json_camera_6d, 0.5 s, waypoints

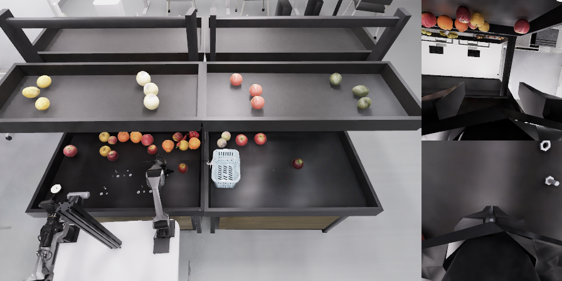R -346 275 1764, 1 62 79, -99 13 -9, 3. L -902 334 1436, -12 -69 71, -99 16 0, 86. Camera 1627, 0 -60 -80
{"right": {"position": [-0.346, 0.275, 1.764], "rotation": [0.155, 0.776, -0.611, -0.988, 0.127, -0.090], "gripper": 0.003}, "left": {"position": [-0.902, 0.334, 1.436], "rotation": [0.113, 0.701, 0.704, -0.987, 0.163, -0.004], "gripper": 0.086}}

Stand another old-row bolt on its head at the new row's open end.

{"right": {"position": [-0.335, 0.333, 1.753], "rotation": [0.144, 0.779, -0.611, -0.990, 0.117, -0.084], "gripper": 0.000}, "left": {"position": [-0.902, 0.334, 1.436], "rotation": [0.113, 0.700, 0.705, -0.987, 0.162, -0.003], "gripper": 0.086}}
